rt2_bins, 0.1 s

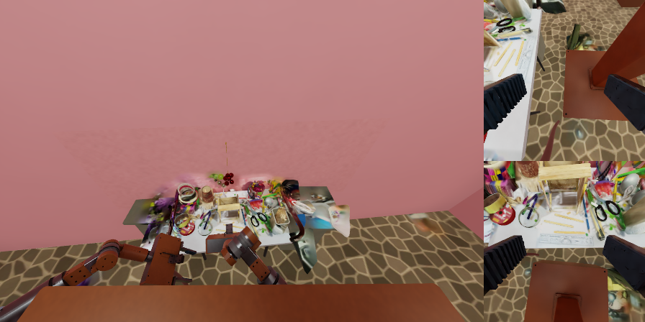R 371 45 182, 56 5 -83, 9 -100 0, 88. L 273 200 136, 3 -71 -70, -100 -4 0, 88. Base. Camera 55 1 879, 75 -1 -66, -1 -100 1

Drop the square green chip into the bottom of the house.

0 128 128 128 128 128 128 0 128 128 128 128 128 128 0 132 128 128
